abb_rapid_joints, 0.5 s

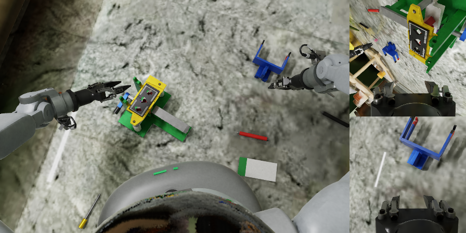R joints 17 27 -103 67 120 -28 -11, 422 -461 131, 20 25 -95, -15 -95 -29, 51. L joints -8 -43 92 -70 70 3 -41, 505 95 253, 28 -87 -41, 56 50 -66, 66. Camera 115 -5 1261, 24 -5 -97, -20 -98 0
T_ROB_R: MoveAbsJ [16.6,27.2,-103.1,67.5,119.8,-27.7,-11.5], vmax, fine, tool0;
T_ROB_R: g_MoveTo 50.9;
T_ROB_L: MoveAbsJ [-8.0,-42.9,92.1,-70.4,70.4,2.9,-40.6], vmax, fine, tool0;
T_ROB_L: g_MoveTo 66.1;

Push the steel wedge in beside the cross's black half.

T_ROB_R: MoveAbsJ [14.6,26.7,-104.1,63.9,128.0,-24.4,-4.6], vmax, fine, tool0;
T_ROB_R: g_MoveTo 41.8;
T_ROB_L: MoveAbsJ [-8.2,-42.9,92.0,-70.3,70.4,3.0,-40.6], vmax, fine, tool0;
T_ROB_L: g_MoveTo 65.7;
